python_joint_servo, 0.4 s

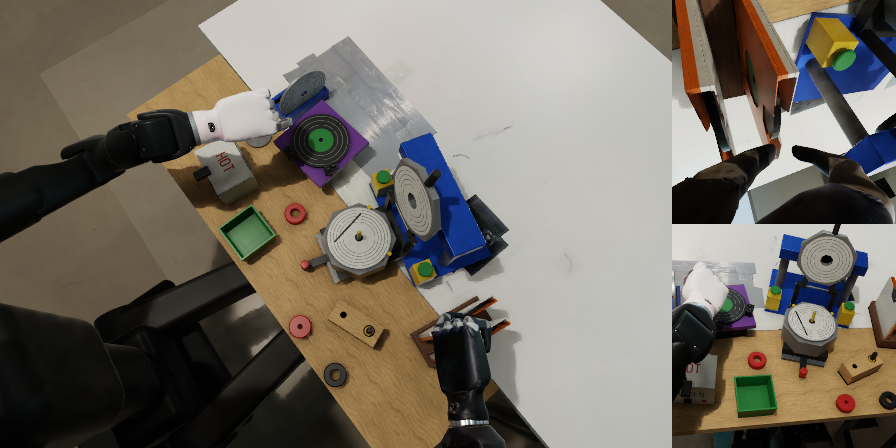R joints -76 -50 103 47 -54 -14 -60, 596 -246 152, 58 32 -75, -6 94 35, 11, tips -19 89 179, -20 122 189, -27 87 128, -44 92 126, -64 97 121. L joints -34 30 -12 -21 83 -13 -57, 512 232 148, 47 31 -83, 81 -51 27, 41, tips -2 97 164, -4 160 169, 13 111 115, 30 104 112, 46 110 111. Camera 399 -187 917, 13 24 -96, 85 -52 -1
right.servo_j([-1.327, -0.866, 1.796, 0.829, -0.938, -0.237, -1.049])
right.gripper.move(0.011)
right.move_thumb(-0.019, 0.089, 0.179)
right.move_index(-0.020, 0.122, 0.189)
right.move_middle(-0.027, 0.087, 0.128)
right.move_ring(-0.044, 0.092, 0.126)
right.move_little(-0.064, 0.097, 0.121)
left.servo_j([-0.602, 0.518, -0.215, -0.370, 1.440, -0.225, -0.992])
left.gripper.move(0.041)
left.move_thumb(-0.002, 0.097, 0.164)
left.move_index(-0.004, 0.160, 0.169)
left.move_middle(0.013, 0.111, 0.115)
left.move_ring(0.030, 0.104, 0.112)
left.move_little(0.046, 0.110, 0.111)

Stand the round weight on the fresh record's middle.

right.gripper.move(0.016)
right.move_thumb(-0.019, 0.090, 0.179)
left.servo_j([-0.658, 0.710, -0.175, -0.202, 1.004, -0.167, -0.930])
left.gripper.move(0.039)
left.move_thumb(-0.002, 0.098, 0.164)
